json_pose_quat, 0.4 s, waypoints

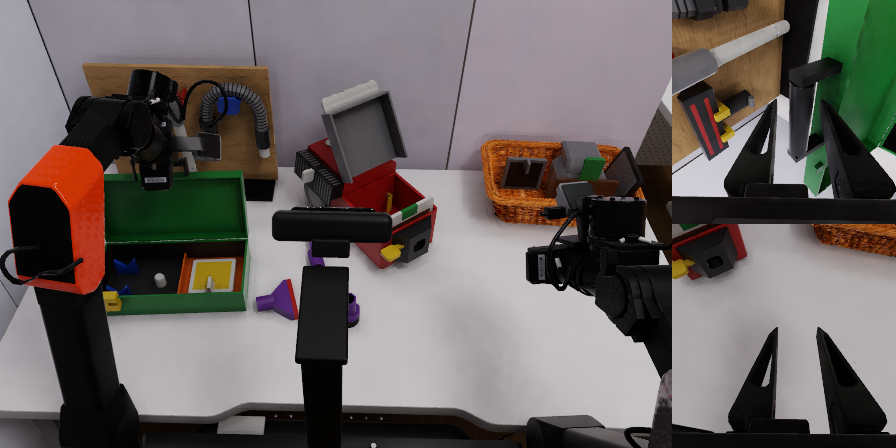R 201 -310 212, 81 12 -57, 16 -99 1, 27. L 411 301 203, 64 4 -76, -76 -5 -64, 29. Camera -385 -19 859, 70 2 -71, 3 -100 0
{"right": {"position": [0.201, -0.310, 0.212], "rotation": [0.033, -0.884, -0.071, -0.461], "gripper": 0.027}, "left": {"position": [0.411, 0.301, 0.203], "rotation": [0.251, -0.685, 0.642, -0.234], "gripper": 0.029}}

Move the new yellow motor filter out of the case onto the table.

{"right": {"position": [0.202, -0.310, 0.215], "rotation": [0.033, -0.884, -0.071, -0.460], "gripper": 0.028}, "left": {"position": [0.385, 0.296, 0.224], "rotation": [0.244, -0.699, 0.630, -0.235], "gripper": 0.030}}
